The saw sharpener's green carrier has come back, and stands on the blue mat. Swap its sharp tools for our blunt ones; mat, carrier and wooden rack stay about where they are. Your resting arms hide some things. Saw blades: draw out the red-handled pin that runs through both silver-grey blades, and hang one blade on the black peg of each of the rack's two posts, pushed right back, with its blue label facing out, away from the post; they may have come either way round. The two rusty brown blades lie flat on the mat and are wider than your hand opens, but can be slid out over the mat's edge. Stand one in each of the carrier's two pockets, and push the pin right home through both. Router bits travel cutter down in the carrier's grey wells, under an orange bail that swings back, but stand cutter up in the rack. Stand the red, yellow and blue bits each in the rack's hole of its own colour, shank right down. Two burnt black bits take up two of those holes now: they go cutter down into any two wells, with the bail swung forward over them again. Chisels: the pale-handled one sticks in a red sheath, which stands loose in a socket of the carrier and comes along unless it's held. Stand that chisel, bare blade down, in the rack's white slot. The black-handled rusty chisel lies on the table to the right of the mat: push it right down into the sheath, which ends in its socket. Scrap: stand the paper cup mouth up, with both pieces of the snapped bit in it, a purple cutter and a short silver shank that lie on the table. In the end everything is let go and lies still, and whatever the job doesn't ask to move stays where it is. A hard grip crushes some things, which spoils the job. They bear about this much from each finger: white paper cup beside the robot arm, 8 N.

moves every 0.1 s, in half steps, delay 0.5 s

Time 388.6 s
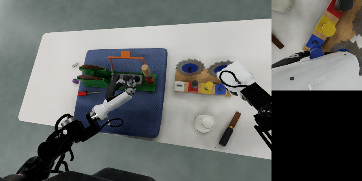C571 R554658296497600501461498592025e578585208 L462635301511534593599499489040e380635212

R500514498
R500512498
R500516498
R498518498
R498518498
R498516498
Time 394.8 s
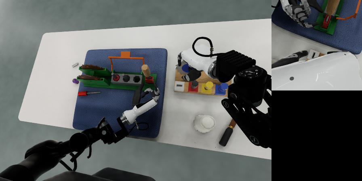C571 R513636303448585490477498597039e571587223 L482658299511534593599499489040e388634228

R470494504500502508500
R468494503498500509500
R468496505498502509500
R471496506498502509500
R470496504498502509500 Le497492515
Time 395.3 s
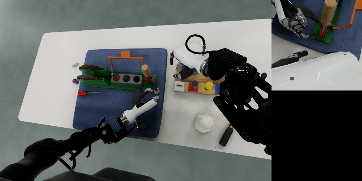C571 R506635305442581489479498598039e569589226 L482658299511534593599499489040e388633230

R474496504498502509500 Le497492515
R476496503499500506500 L499494504
R480498504499502506500
R480496504499502506500 L502504498
R482498504499502506500e495498505
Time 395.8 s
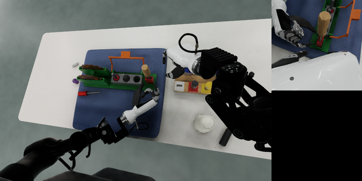C571 R499634305436576488481499598039e566591228 L482659298511535593599500489041e387633230

R484500501499502506500
R488500501
R488500501499500504500
R486500501 Le497492513
R488500501499500504500 Le497492515
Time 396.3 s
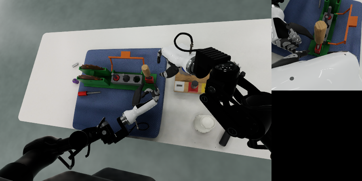C571 R494633306432573488482499598039e564593230 L482658299511534593599499489041e387632232

R488500501499502504500 L497496505
R488500503499502504500
R490500500
R492500500499500504500
R490500500
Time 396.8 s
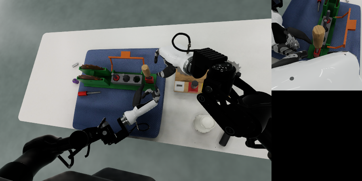C571 R492634306430570488483500599039e563593230 L482659298511535593599499489041e387632233

R490502500499502506500
R490502500499502506500
R490502500
R488500501499500504500
R488500501499502506500 Le499494513
